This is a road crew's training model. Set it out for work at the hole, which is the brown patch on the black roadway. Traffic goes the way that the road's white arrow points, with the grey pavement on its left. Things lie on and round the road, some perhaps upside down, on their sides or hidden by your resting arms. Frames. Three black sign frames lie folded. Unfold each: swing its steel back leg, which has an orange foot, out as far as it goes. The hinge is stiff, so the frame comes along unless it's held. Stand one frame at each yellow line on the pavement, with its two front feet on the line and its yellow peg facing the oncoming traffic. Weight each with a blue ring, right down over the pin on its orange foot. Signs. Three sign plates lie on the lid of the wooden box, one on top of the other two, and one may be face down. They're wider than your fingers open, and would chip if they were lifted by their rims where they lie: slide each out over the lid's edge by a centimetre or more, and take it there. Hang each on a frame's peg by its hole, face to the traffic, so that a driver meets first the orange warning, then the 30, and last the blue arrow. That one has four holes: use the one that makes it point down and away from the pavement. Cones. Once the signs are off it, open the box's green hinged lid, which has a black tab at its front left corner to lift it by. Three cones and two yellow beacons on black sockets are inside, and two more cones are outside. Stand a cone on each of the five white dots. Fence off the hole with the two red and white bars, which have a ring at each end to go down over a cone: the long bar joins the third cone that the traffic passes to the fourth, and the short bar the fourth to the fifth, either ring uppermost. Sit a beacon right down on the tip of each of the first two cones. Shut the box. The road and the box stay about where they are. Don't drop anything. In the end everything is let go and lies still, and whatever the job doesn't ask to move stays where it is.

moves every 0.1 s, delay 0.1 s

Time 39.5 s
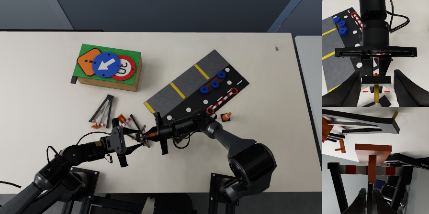C573 R485713284412545487523517404006 L485690280580552528523516404036

L500500499500500500469
L500500499500500500469
L500500500500500500469
R505499502501502494495 L500500500499499506490
R510498504502503488495 L499500500497498512490
R508499504502503489495 L499500501497498510490
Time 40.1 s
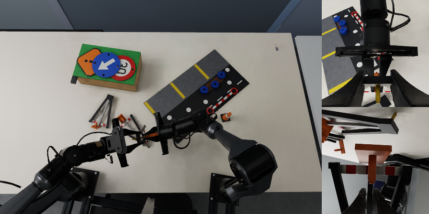C573 R486712284413548488523517404006 L485690280579554529523516404032

R508499506503503489495 L498501502498498511490
R508498506503503489495 L498501501498499511490
R508497506503503488495 L498500501498498512490
R507498506503503490495 L498500501499499510490
R506498506504503490495 L498500502499499510490
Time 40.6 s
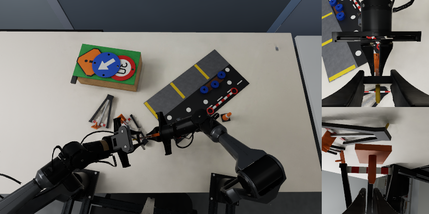C573 R490712284421561491523516404006 L485690280569567528524515404032

R506497506504503490495 L498500502499499510490
R507496507504503490495 L498499502499499511490
R504497506503502493495 L498499502500499507490
R501498506503502496495 L498499503500500504490
R499498506 L498501502
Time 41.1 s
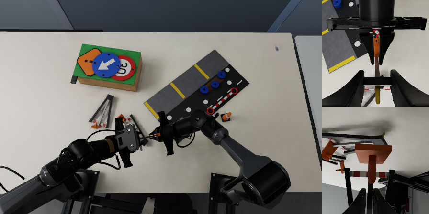C573 R493711284429570494523515404006 L485691280561575527524515404032

R498497506 L498500502
R497497506 L499500502
R497497506 L499500502
R497497506 L499500502
R498497505
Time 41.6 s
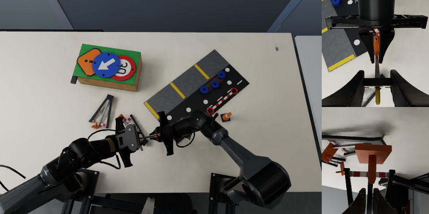C573 R493711285430571495522515404006 L484691280560576526523515404032

R498497504
R499498503
R499499502
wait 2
R499499501500500501523
R500499501500500501523
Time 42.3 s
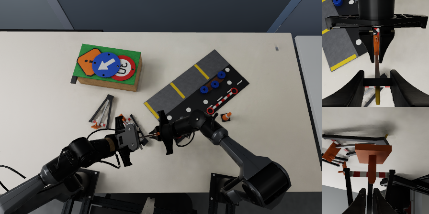C573 R493711286430571496522517404009 L484691280559576527523516404032

R500500500500500500516
R503505498 L501496501
R503505498 L501496501
R503505498 L501496501
R503505498 L501496501
R513494499 L501496501
R524484500 L501497501
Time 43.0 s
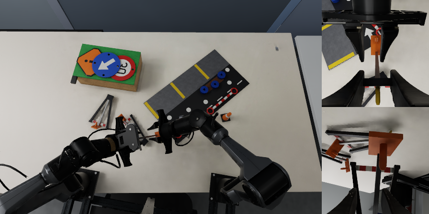C573 R492709286428570498522519404028 L484692280558577525522515404032

R523483499 L501497501
R524483501501498499500 L507495514499495500490
R524483503505497499500 L513493527496491501490
R522484505506498500500 L514493531496490502490
R520488506509497499500 L513498536495490504490
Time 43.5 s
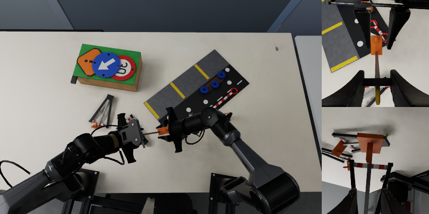C573 R501704287429571498522520404028 L486690283558577527526514404032

R518493508511496499500 L512503538493489506490
R518496509513495498500 L512505541492488506490
R513498506509496498500 L507505529494491505490
R513500505509496497500 L505508530495492505490
R515501506510496497500 L506510534494491505490
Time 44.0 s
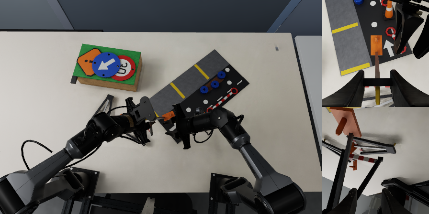C573 R508700291430571506527534410028 L494689299552580530541507409032

R518500508513496497500 L507512541493489505490
R514501507510497497500 L504511531495491505490
R514501507510496497500 L502513530495491505490
R516501509511496496500 L502516533494490505490
R519500510513496496500 L502519540494488505490
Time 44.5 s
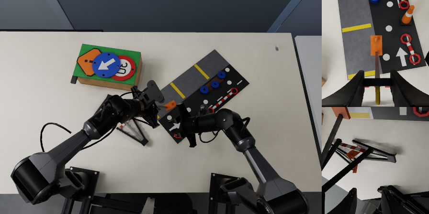C573 R512699293432572511532543416028 L498691311546584530551503414032

R514501507510497496500 L499516529495491505490
R516501508512496495500 L498523525496493504490
R518500509513496495500 L497527522496494504490
R519500509513496495500 L498528521497494504490
R519500509514496494500 L498527516498495503490
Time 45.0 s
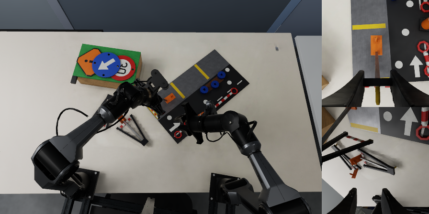C573 R519699296435573520540556427028 L500700323538588529562499422032

R519500508513496494500 L498523510500497502490
R518500507512496494500 L497520507
R515500506510497495500 L496520504
R513501505508497495500 L495516502
R512501505507497496500 L495512501
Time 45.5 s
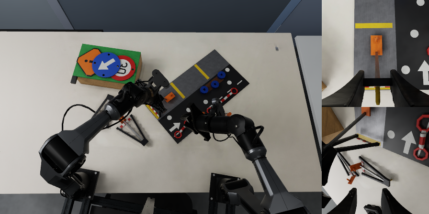C573 R525698299438573528547563439028 L500707326537588531565499424032

R512501505507498496500 L495508500
R512500504508498496500 L495507501
R512500504507498495500 L495507500
R510500504506498496500 L495507500
R508501503504499497500 L496507500
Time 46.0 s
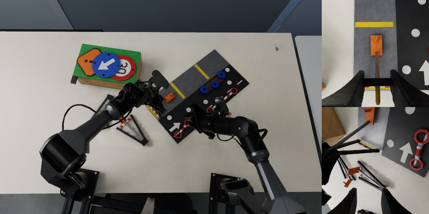C573 R528698300440574532552566446028 L500708326537588531565499424032

R505501503503499498500 L497505501
R504501502 L498502501
R503501502
R503501502
R503501501
